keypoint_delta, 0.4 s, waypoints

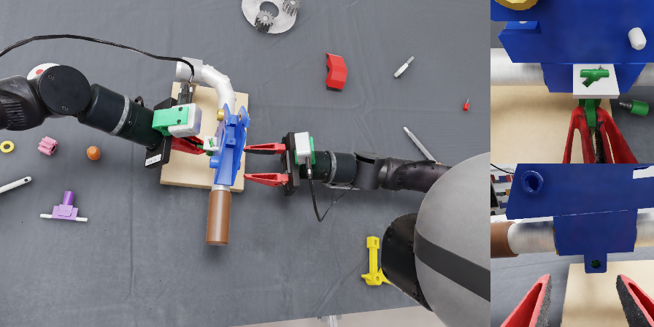R 157 609 221, -100 0 -1, -1 9 100, 45. L 58 591 236, 85 53 -5, -6 0 -100, 6. Camera 700, 22 92 33, 97 -24 0

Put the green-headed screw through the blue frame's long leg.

R499488512538553428501563431 L501502499500500506500500495
